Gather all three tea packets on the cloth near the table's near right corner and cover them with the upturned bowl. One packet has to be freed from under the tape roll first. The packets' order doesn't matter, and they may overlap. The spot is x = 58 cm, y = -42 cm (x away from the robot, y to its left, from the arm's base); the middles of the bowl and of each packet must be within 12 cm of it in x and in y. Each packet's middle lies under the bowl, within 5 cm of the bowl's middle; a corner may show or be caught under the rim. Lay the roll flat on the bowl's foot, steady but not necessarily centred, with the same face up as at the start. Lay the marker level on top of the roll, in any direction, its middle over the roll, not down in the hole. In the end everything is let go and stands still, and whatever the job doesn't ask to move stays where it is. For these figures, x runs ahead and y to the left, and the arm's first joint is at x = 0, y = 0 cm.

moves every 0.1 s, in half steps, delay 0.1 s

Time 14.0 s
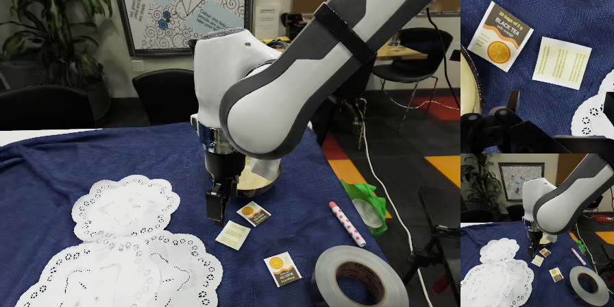C534 R495605346500600500471499404083e586471313

R502494501
R503494500
R504496498
R504496498
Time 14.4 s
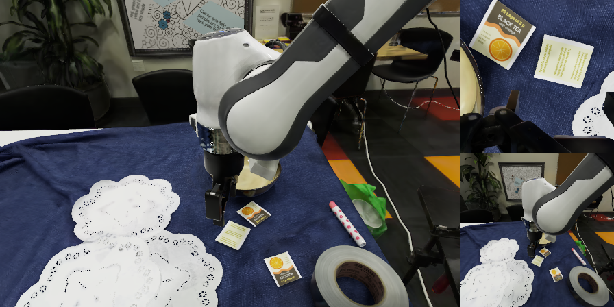C534 R495605346500600500471500404083e586471313

R504496498
R504496498
R504496498
R504496498
R504506495500524500495
R504514493501544498495
R504530493501544498495
R501544493501536498500
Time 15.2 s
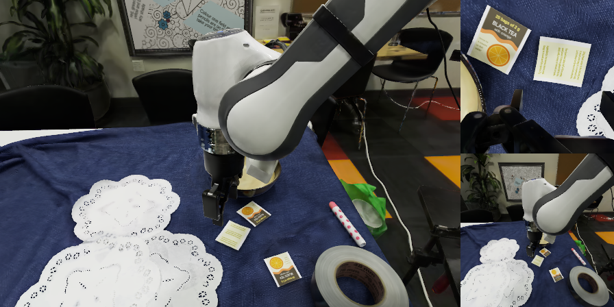C534 R495606346500600500461500408077e586471313

R500562497500522500500
R497574500502512501500
R492572504500508503500
R488568505502506504500
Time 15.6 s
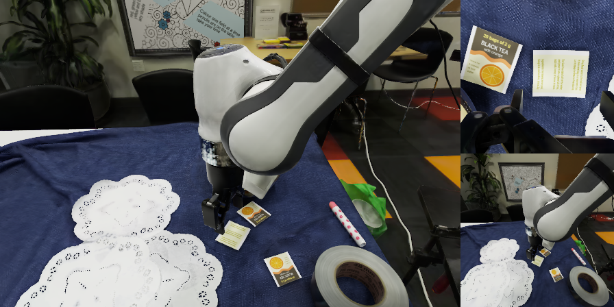C534 R497612345503600500451501413077e584474313

R482548506501504506500
R479530506501504506500
R479518506501504506500
R479512506501502506500
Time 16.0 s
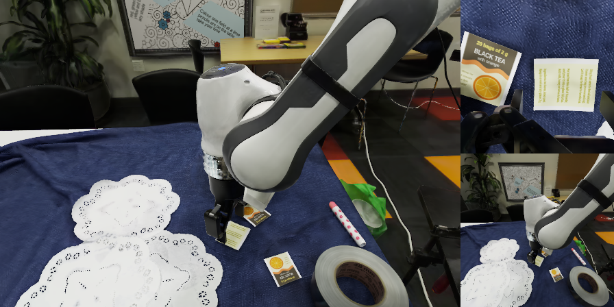C534 R498617345503600500451501413077e582477313

R482512506501502506500
R483512504
R488514505
R492512504
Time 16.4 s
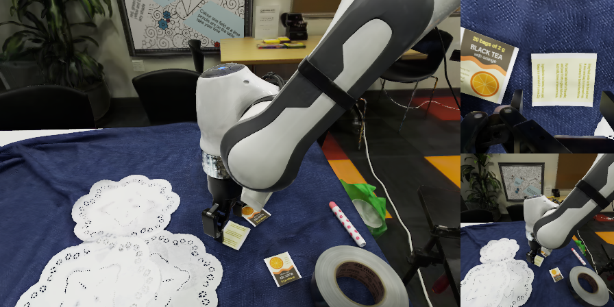C534 R496618345501600500449500414077e581477313

R495508503
R496502502
hold
R500496500
